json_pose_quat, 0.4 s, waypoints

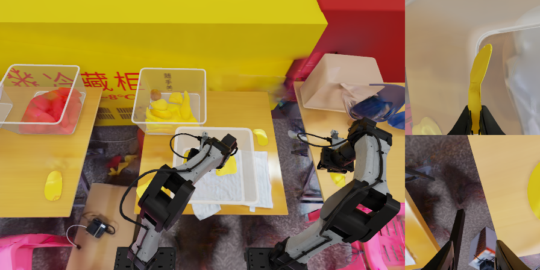R 303 -418 79, -1 4 -100, -27 -96 -4, 34. L 354 84 14, 32 53 -79, -6 -82 -57, 8. Camera 27 50 850, 47 -2 -88, 0 -100 2
{"right": {"position": [0.303, -0.418, 0.079], "rotation": [0.020, -0.990, 0.138, 0.010], "gripper": 0.034}, "left": {"position": [0.354, 0.084, 0.014], "rotation": [0.291, -0.942, 0.075, -0.146], "gripper": 0.008}}

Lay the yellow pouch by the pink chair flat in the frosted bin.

{"right": {"position": [0.308, -0.489, 0.061], "rotation": [0.055, -0.987, 0.149, -0.001], "gripper": 0.035}, "left": {"position": [0.358, 0.084, 0.023], "rotation": [0.296, -0.939, 0.076, -0.159], "gripper": 0.004}}
